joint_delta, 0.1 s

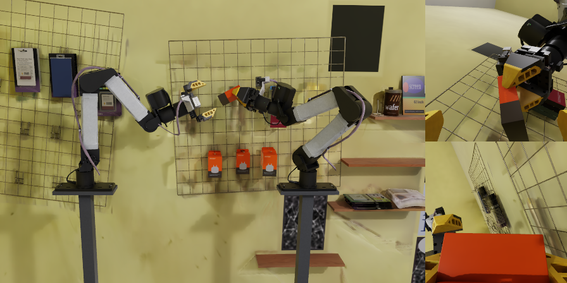R joints 42 46 20 44 -24 31, 175 -151 522, 37 88 30, 89 -25 -38, 55. L joints -72 92 41 73 10 70, 112 -37 515, 12 -92 38, -23 -40 -89, 94. Camera -1370 -4 667, 98 -4 -21, -3 -100 1

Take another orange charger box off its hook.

R480552533571371537490 L523452443511493487501
